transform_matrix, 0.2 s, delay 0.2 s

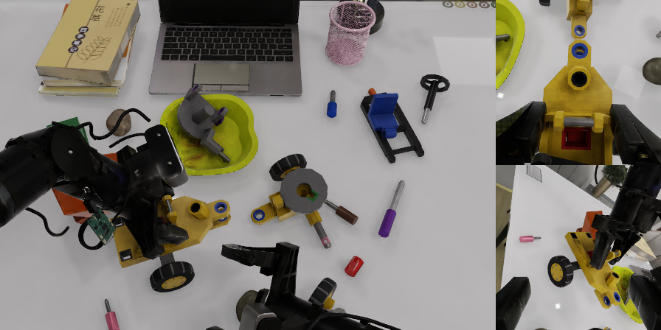R 213 -14 151, 50 79 -35, 76 -20 61, 87. L 344 66 111, 16 -47 -87, -95 -32 0, 54. Camera 6 -37 726, 56 -1 -83, -1 -100 0
right matrix: -0.414 0.762 0.497 0.213 0.575 -0.204 0.792 -0.014 0.705 0.614 -0.354 0.151; gripper: 0.087
left matrix: 0.282 -0.946 0.161 0.344 -0.821 -0.325 -0.469 0.066 0.496 0.000 -0.868 0.111; gripper: 0.054

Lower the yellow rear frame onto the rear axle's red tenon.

right matrix: -0.415 0.762 0.497 0.213 0.576 -0.203 0.792 -0.014 0.704 0.615 -0.354 0.151
left matrix: 0.288 -0.946 0.152 0.345 -0.834 -0.326 -0.445 0.066 0.470 0.001 -0.882 0.096; gripper: 0.013
